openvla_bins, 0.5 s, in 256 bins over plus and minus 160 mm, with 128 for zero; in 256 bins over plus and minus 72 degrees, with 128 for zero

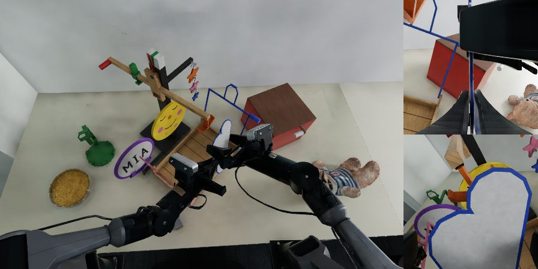R 59 25 643, -76 -33 57, 65 -25 72, 99. L 36 76 655, 63 -54 56, 76 31 -57, 3. Camera 895, 2 -48 -88

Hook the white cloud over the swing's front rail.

195 138 113 129 148 140 255 131 129 127 128 129 129 0
